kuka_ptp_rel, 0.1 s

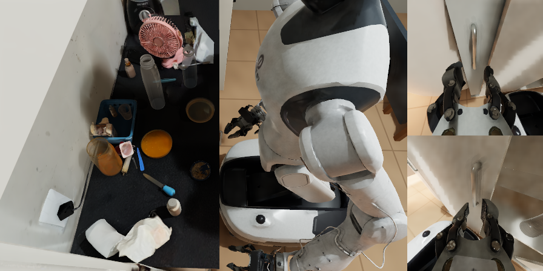R joints -129 -82 80 -86 -108 -9 -42, 170 -83 252, 82 54 -17, 55 -84 1, 27. L joints 124 -76 -106 -65 90 -24 57, 168 413 253, 98 -12 -17, -12 -99 1, 44. Camera 259 476 1216, 2 -49 -87, -100 -3 0

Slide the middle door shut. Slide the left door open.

R: PTP_REL {A1 1.09, A2 -0.63, A3 -0.39, A4 0.53, A5 -0.23, A6 0.01, A7 0.73}
R: GRIP(25.8)
L: PTP_REL {A1 -1.49, A2 -0.20, A3 0.32, A4 -0.21, A5 -0.05, A6 0.31, A7 -1.57}
L: GRIP(29.6)
